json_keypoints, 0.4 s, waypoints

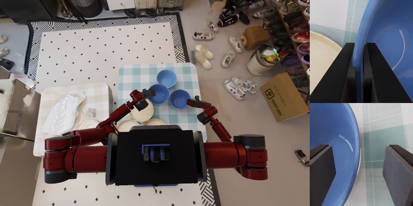R 433 -295 93, 54 28 -79, -4 -93 -36, 42. L 467 37 124, 30 -30 -91, 16 -92 36, 3. Camera -37 6 1328, 35 -1 -94, -3 -100 0
{"right": {"points": [368.2, -328.7, 188.0, 434.2, -265.6, 104.1, 432.0, -323.4, 81.9]}, "left": {"points": [431.6, 73.2, 232.7, 469.3, 26.7, 128.1, 465.6, 48.1, 119.8]}}

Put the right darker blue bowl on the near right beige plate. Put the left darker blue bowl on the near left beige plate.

{"right": {"points": [383.8, -319.9, 165.3, 449.0, -276.5, 73.9, 448.3, -295.1, 66.7]}, "left": {"points": [431.4, 73.2, 232.7, 469.0, 28.2, 127.5, 465.8, 46.6, 120.4]}}
